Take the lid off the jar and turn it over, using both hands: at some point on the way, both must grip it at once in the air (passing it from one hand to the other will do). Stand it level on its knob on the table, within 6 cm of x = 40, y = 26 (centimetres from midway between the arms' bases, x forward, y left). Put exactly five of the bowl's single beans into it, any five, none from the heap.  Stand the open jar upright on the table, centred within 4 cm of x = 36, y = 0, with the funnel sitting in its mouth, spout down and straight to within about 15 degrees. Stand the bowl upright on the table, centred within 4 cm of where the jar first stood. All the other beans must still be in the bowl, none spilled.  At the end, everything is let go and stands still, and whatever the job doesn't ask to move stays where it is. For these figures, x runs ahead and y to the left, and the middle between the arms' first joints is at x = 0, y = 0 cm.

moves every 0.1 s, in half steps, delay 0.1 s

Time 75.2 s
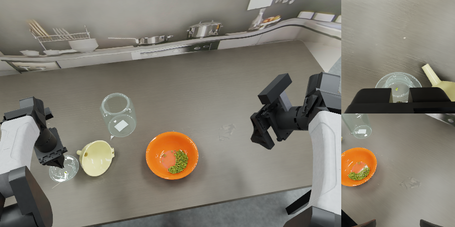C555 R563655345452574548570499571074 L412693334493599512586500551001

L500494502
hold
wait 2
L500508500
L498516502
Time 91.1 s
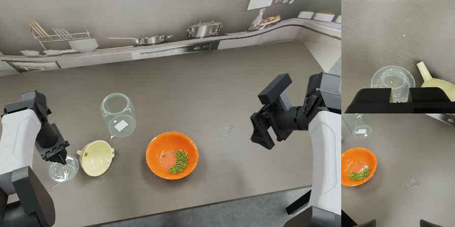C555 R563655345452574548570499571074 L416689334493599508580501560001

L480490497509504504499
L480484498509504504499
L484484497508502503499
L486486498508502503499
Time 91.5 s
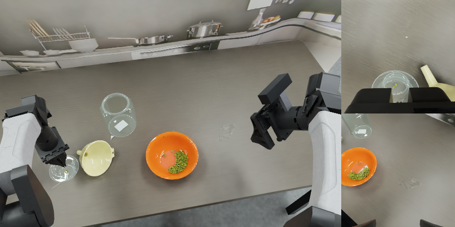C555 R563655345452574548570499571074 L414692334493599509581500559001

L488488498508502503499
L486488498508502503499
L488484498508502503499
L488480498506502503499
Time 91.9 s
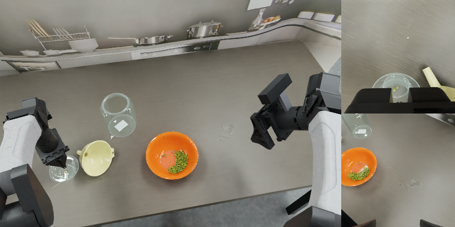C555 R563655345452574548570499571074 L413695334493599509581500559001

L490476500506502503499
L490474500508502503499
L490474500508502503499
L490474500508502503499
L492476501506502503499
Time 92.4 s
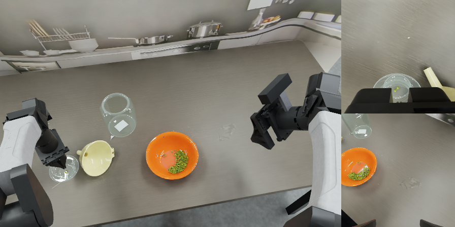C555 R563655345452574548570499571074 L413695334493599509581500559001

L494478501506502503499
L498482502
L498488502
L500496502
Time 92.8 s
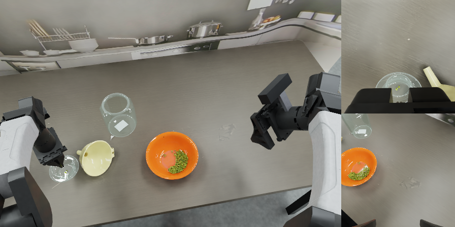C555 R563655345452574548570499571074 L412692334492599512582500558001

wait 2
L500508500
L500516502
L500516502
L502524498
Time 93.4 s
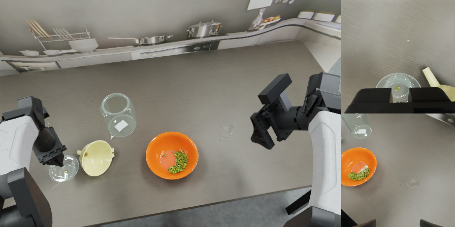C555 R563655345452574548570499571074 L412692334491599513582500558001

L503528494
L503532494
L505530495
L505530497
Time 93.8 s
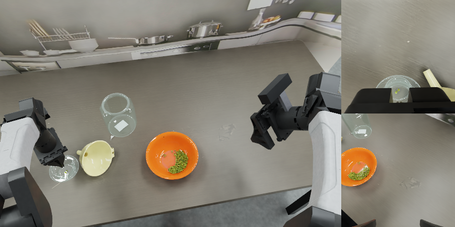C555 R563655345452574548570499571074 L412694335491599514582499558001

L505532495
L505528495
L505524495
L505522495
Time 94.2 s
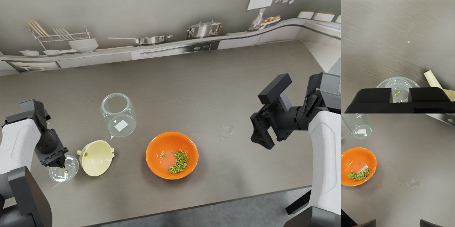C555 R563655345452574548570499571074 L412696335491599514582499558001

L505520497
L505520495
L505520495
L505520495
L505516497
L502514498
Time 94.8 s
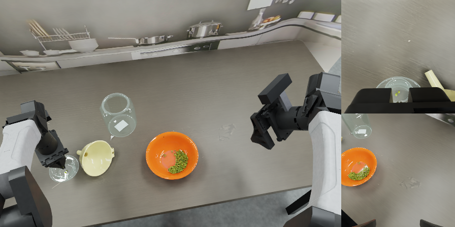C555 R563655345452574548570499571074 L412696334491599513582499558001

L502512500
L502512500
L502508500
hold
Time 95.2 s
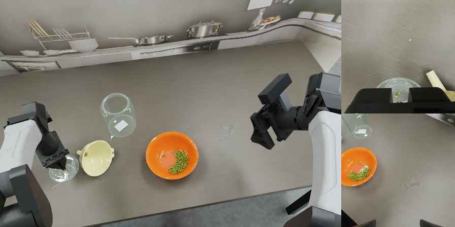C555 R563655345452574548570499571074 L412698334492599512582500558001

hold
hold
L500500500500498500514
L500500500500498500510
L500500500500498500508
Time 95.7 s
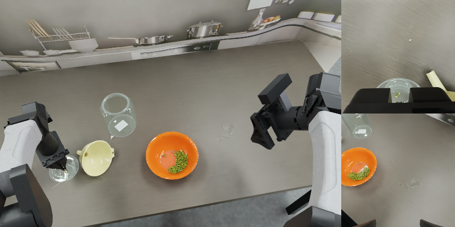C555 R563655345452574548570499571074 L412698334492599512582500558009

hold
hold
hold
hold
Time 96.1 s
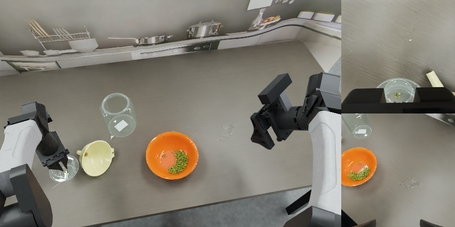C555 R563655345452574548570499571074 L412698334492599512581500558010

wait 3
L496480511506500501500
L492462523511500504500
L491434529513502504500
L490406535517502507500
L500386535517502507500
L511376528517504507500
L540378525515506505500
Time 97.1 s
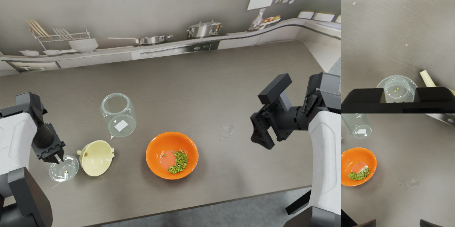C555 R563655345452574548570499571074 L412688337491599514581499558010

L565382524514508502500
L580402520512508502500
L582420521512508502500
L577436514508506501500
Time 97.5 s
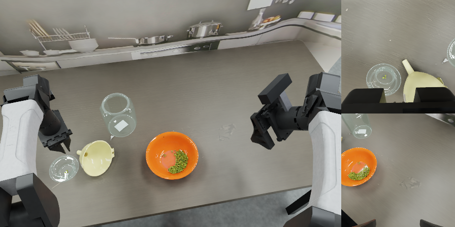C555 R563655345452574548570499571074 L422675339493599515584498554010

L577448514508504503500
L576460518508504503500
L578472516505504505500
L580480520505504505500
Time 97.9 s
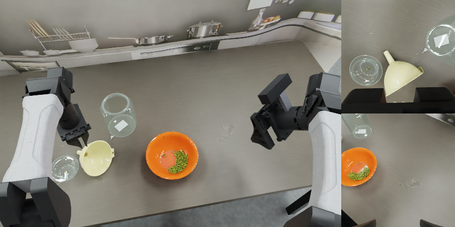C555 R563655345452574548570499571074 L436670341494599516587498549010

L577492522505502505500
L577502522503502505500
L550498517
L549498521505500505500
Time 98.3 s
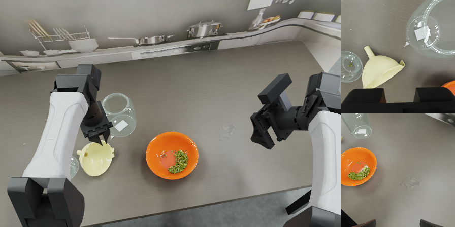C555 R563655345452574548570499571074 L451671343494598516589498545010

L557498524507502505500
L566504528507502505500
L555502522506502503500
L557502524508502503500
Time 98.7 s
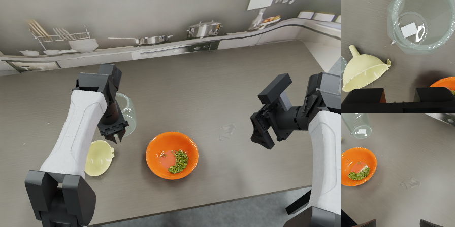C555 R563655345452574548570499571074 L461673346493598517590499543010

L560502531509502504500
L567504536511502504500
L558502527509502504500
L560504519509502504500
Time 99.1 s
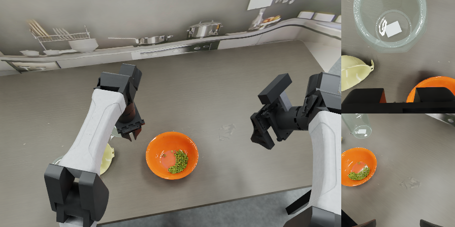C555 R563655345452574548570499571074 L472676350493598519592499540010

L564504519510502502500
L573506523512504502500
L560504519510504502500
L560510517510502502500
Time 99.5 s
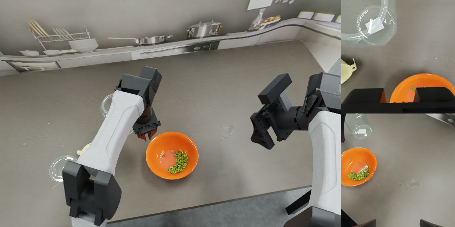C555 R563655345452574548570499571074 L483679351493598521593498537010

L558512518512502502500
L555514522512502502500
L550512515510502502500
L538514515508500501500
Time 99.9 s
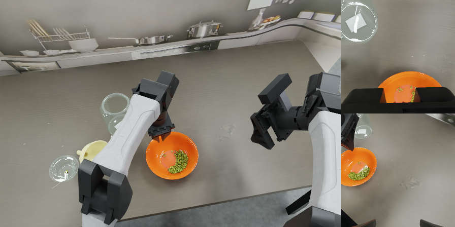C555 R563655345452574548570499571074 L492683352494597524594498535010

L524514514506498503500
L516512515506498503500
L514510515506500503500
L512504512506500501500
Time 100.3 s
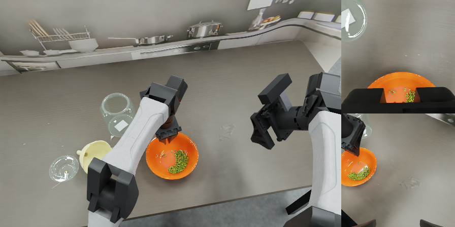C555 R563655345452574548570499571074 L496688353493597524594498535010

L512504510
L510504510
L507510505502500502500
L504516501
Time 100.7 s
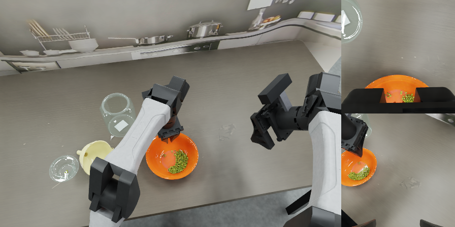C555 R563655345452574548570499571074 L498689355494596526594497535010

L504516501
L504508501
hold
hold
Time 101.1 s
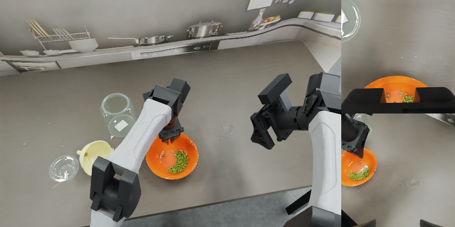C555 R563655345452574548570499571074 L498691355493597525594498535010

hold
hold
hold
hold
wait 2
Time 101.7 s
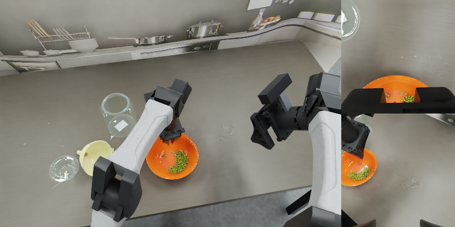C555 R563655345452574548570499571074 L499691354492597525594499535010

hold
L500496502
L502510502498504500500
L504524501494508497500
L504536501492514497500
L504540499491518496500
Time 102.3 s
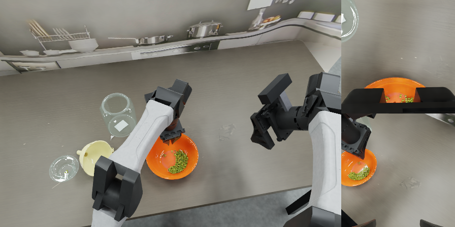C555 R563655345452574548570499571074 L499693355492597525594499534010

L501538492488520498500
L500538488486518498500
L500532490488516498500
L499526492491514496500
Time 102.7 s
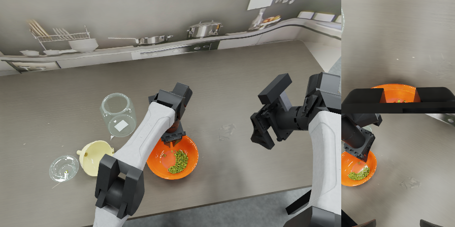C555 R563655345452574548570499571074 L500698355494597522596499528010

L501520494492514497500
L499520494492512497500
L497524491492512499500
L497520493492510499500
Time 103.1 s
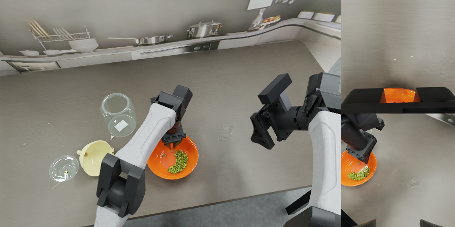C555 R563655345452574548570499571074 L501701355496598521597499523010

L495514491492508499500
L495512491492506499500
L495504493494506497500
L495502493496504497500
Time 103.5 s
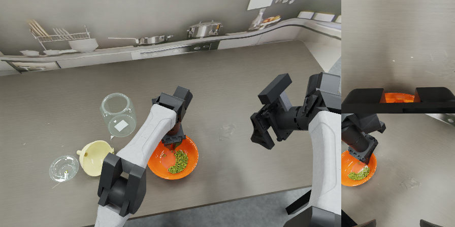C555 R563655345452574548570499571074 L501703355495598520598500521010

L495502493494504497500
L495502495
L495502495
L496502499
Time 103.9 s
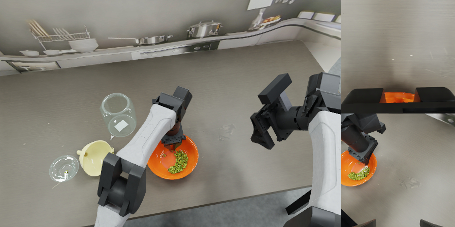C555 R563655345452574548570499571074 L501703355497598518598499519010

L496502499
L496502499
hold
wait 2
L498502500500500502490
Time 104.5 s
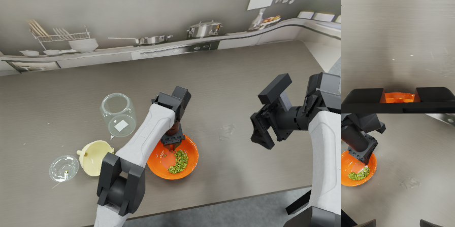C555 R563655345452574548570499571074 L500703355498598518598499519010

L498500500500500502490
hold
hold
hold
